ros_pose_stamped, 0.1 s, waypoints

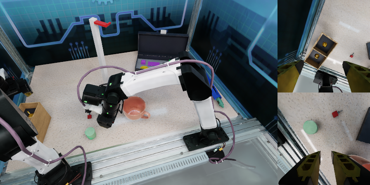R 166 113 91, 18 24 -96, 87 -49 4, 27. L 261 435 228, 23 10 -97, 37 -93 0, 93. Camera -225 73 694, 64 -17 -75, -26 -96 0
right_pose: {position: {x: 0.1665, y: 0.1135, z: 0.0914}, orientation: {x: -0.851, y: -0.504, z: -0.138, w: 0.057}}
right_gripper: {position: 0.0274}
left_pose: {position: {x: 0.2606, y: 0.4348, z: 0.2279}, orientation: {x: -0.974, y: -0.188, z: -0.124, w: 0.026}}
left_gripper: {position: 0.0930}

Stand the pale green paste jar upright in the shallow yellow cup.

right_pose: {position: {x: 0.1638, y: 0.1577, z: 0.0946}, orientation: {x: -0.850, y: -0.483, z: -0.191, w: 0.092}}
left_pose: {position: {x: 0.2606, y: 0.4342, z: 0.2275}, orientation: {x: -0.973, y: -0.190, z: -0.126, w: 0.024}}
